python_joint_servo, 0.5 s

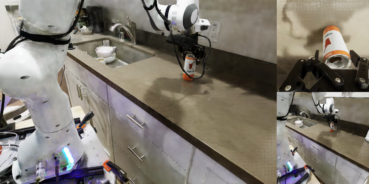R joints -24 25 35 -111 -27 148 20, 685 110 103, 30 4 -95, -15 99 -1, 75. Camera 7 -505 438, 43 74 -51, 86 -51 0
arm.servo_j([-0.425, 0.442, 0.617, -1.933, -0.469, 2.588, 0.342])
arm.gripper.move(0.075)

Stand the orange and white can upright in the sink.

arm.servo_j([-0.430, 0.435, 0.623, -1.939, -0.459, 2.592, 0.332])
arm.gripper.move(0.017)
